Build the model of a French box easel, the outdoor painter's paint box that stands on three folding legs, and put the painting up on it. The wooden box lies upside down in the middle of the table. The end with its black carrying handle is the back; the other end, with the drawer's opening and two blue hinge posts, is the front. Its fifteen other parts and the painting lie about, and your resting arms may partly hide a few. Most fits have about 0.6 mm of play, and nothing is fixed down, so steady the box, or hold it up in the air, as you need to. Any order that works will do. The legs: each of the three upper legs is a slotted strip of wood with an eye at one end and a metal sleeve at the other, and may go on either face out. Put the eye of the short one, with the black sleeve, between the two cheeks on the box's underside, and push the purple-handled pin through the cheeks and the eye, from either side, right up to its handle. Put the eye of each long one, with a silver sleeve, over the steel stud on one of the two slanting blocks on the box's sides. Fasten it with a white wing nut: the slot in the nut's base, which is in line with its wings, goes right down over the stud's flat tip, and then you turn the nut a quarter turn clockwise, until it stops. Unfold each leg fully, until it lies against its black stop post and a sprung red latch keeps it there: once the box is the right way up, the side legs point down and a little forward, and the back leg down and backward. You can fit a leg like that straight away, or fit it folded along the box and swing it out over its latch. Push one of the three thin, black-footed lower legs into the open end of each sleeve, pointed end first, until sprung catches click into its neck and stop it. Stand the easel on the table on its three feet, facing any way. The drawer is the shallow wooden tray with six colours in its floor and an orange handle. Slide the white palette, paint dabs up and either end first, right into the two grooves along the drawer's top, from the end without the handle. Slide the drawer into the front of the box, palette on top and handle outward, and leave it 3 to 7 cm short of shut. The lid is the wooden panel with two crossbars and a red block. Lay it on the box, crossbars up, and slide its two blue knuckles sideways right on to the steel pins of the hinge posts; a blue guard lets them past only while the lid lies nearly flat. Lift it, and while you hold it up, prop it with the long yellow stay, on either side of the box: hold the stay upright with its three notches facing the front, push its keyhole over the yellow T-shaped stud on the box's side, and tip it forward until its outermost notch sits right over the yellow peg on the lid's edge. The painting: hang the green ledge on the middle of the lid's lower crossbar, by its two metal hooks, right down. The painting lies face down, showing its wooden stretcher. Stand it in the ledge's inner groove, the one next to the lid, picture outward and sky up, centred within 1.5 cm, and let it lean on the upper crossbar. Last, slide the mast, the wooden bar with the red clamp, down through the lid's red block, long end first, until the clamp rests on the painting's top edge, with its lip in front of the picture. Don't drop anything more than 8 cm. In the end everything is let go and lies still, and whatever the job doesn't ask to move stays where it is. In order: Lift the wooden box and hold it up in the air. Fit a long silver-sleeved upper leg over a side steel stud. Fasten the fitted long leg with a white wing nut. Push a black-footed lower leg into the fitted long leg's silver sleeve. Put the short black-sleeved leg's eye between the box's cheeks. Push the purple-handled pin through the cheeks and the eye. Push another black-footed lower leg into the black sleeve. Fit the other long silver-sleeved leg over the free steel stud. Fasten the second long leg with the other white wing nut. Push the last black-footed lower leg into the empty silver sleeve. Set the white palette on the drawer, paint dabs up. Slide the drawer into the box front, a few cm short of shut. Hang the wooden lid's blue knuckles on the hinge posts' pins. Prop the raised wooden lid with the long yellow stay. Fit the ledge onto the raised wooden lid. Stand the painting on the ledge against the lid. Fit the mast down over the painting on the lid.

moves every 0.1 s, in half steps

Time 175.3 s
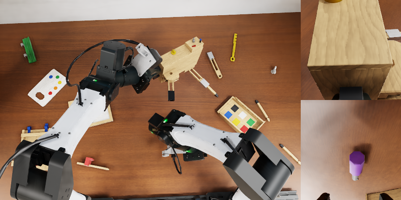C568 R545713286554584502497499600035 L506676341573553544551500414014

R522528504500498494500
R524528504500498494500
R523524506502496494500
R519518507502496494500
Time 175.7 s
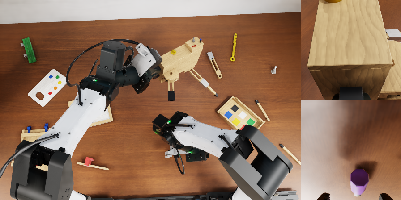C568 R548718286554584501498500600035 L506676341573553544551500414014

R517514507502496494500
R515512507502496494500
R511508507504496494500
R511510507504496494500
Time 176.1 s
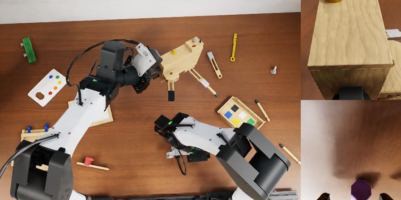C568 R549721286554584501497500600035 L506676341573553544551500414014

R511512507504496496500
R510510505502496496500
R510504505502498494500
R507500508502498494500
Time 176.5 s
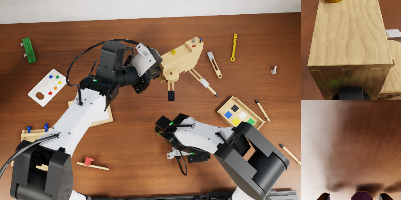C568 R550723286554584501497501600035 L506676341573553544551500414014

R505498508504498496500
R505496508504498496500
R505496508504498496500
R503496508
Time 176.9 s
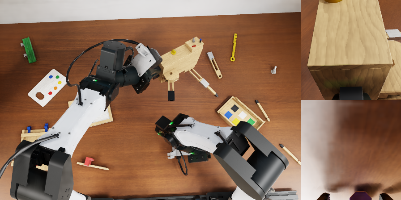C568 R551723287555583502496500600035 L506676341573553544551500414014

R502498506
R500498504
hold
hold
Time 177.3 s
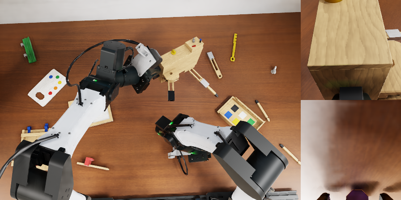C568 R551723287556583503496499600035 L506676341573553544551500414014

hold
R498498500500500502466
R498498500500500502466
R498498500500500502488
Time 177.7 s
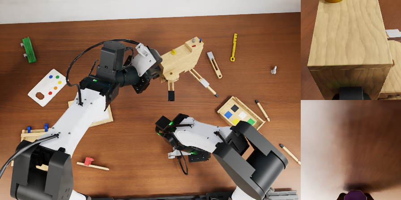C568 R551723287556583503496499600012 L506676341573553544551500414014

R496498502500500502489
R496498500500500502489
R498498500
R496498500
R496498500
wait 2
R498474500
R498452500
R481418513509504509490
R466398525515508519490
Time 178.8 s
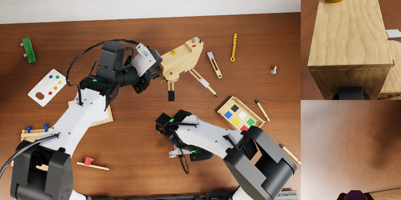C568 R551713287557582502496500600012 L506676341573553544551500414014

R456396531520516529490
R458402531523524534490
R464420529521530537490
R466434527519532539490
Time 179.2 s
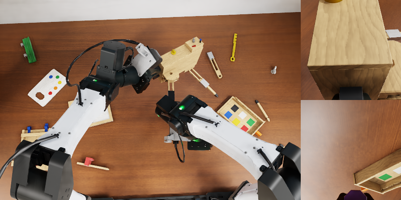C568 R545696294542590508507488599012 L506676341573553544551500414014

R468444527517532539490
R470450524515532539490
R468454529515532539490
R466456531515534541490
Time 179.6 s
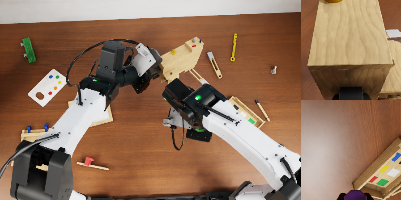C568 R541687299526596511525482595012 L506676341573553544551500414014

R465456535515534541490
R465456539515534543490
R465456543517532543490
R465456545517532543490
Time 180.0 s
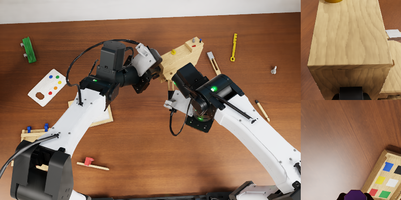C568 R537680306509598517543480588012 L506676341573553544551500414014

R465454547517530543490
R466452551517530545490
R468450553517528545490
R470448554519528545490
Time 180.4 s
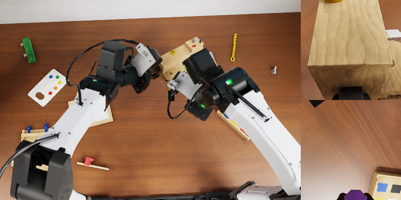C568 R534673315493596528559482578012 L506676341573553544551500414014

R472446556519526545490
R472446556519526545490
R472444558520526547490
R472442560520524547490
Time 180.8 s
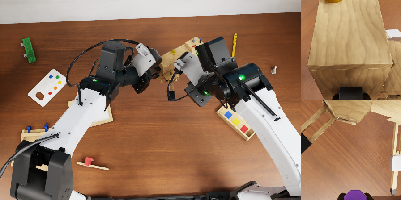C568 R531666326478589541572486568012 L506676341573553544551500414014

R472442560520522547490
R472444560520522547490
R466452559520520547490
R464464553517518545490
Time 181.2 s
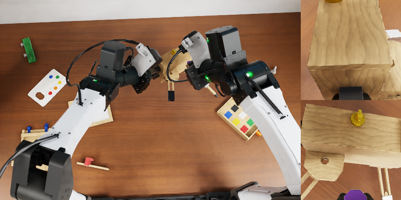C568 R527656338465574557581493558012 L506676341573553544551500414014

R472484530509512533490
R472518506498508524490
R468530496497506518490
R465532493497504514490
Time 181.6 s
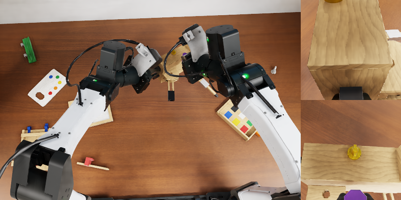C568 R524656342460567563584500554012 L506676341573553544551500414014

R467526488497502512490
R471520490499502510490
R475518490499502508490
R477518490498502506490
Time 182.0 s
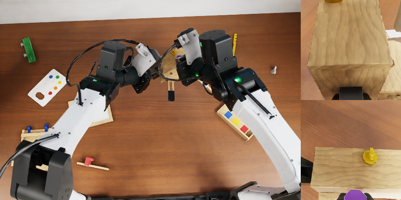C568 R520659342458565563584503554012 L506676341573553544551500414014

R477516492500502506490
R477518494500504506490
R483516491500504506490
R489514491
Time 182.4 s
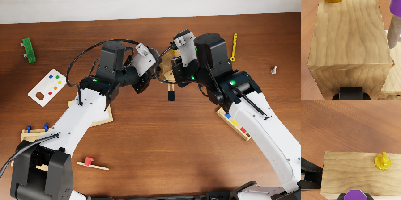C568 R517660342456564563584505553012 L506676341573553544551500414014

R493510492
R493506492
R493506492
R493506492
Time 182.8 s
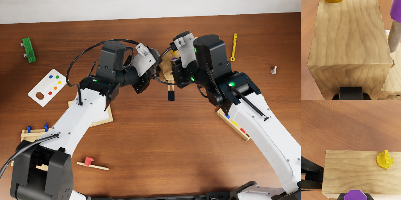C568 R517661342456564564585505553012 L506676341573553544551500414014

R496506494
R498504498
hold
hold
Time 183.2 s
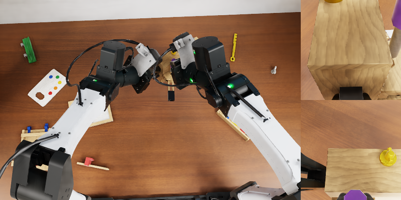C568 R517661341456563564585506552012 L506676341573553544551500414014

hold
R500506500500500498490
R498512500
R498510500
R500508500
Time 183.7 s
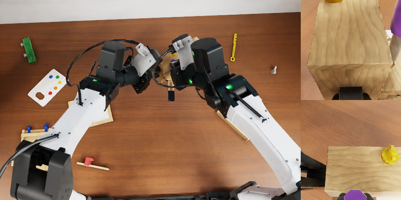C568 R516662341457564564585506552012 L506676341573553544551500414014

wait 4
R502502502498500498490
R504502504
R504500504
R504500504
R504500506
R504498506
R502498506
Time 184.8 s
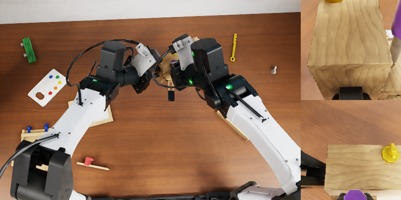C568 R517663341457564564585506552012 L506676341573553544551500414014

R502500504
R500496506
R498496506
R498496504
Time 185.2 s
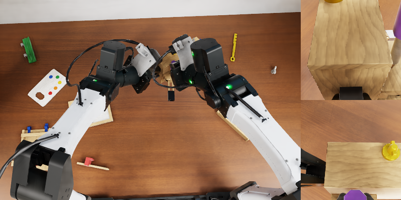C568 R517663341457565563585506552012 L506676341573553544551500414014

R498496504
R500498504
hold
hold
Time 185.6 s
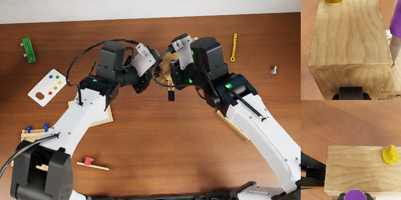C568 R517663341457564563585505552012 L506676341573553544551500414014

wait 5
R498502498
R496502498
R496504496
R496506496
R496506496
R496508496500500498490
R496510496
R496510496
R498512496502502498490
R498512496
R498518496
R497524492
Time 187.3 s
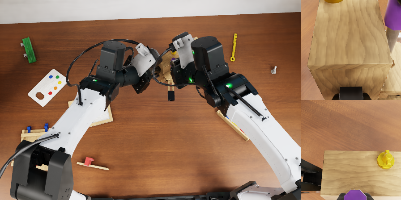C568 R517662342458563565586504552012 L506676341573553544551500414014

R497530490
R499534488
R499532488
R499530488
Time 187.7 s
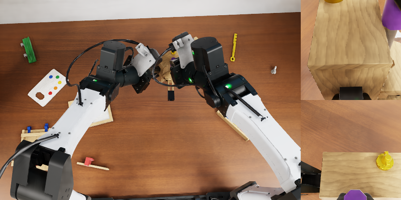C568 R516662343457562566586504551012 L506676341572553544552501414014

R499530486496500496490
R499530486496500496490
R499530486496500496490
R501528486494500494490 L504498498
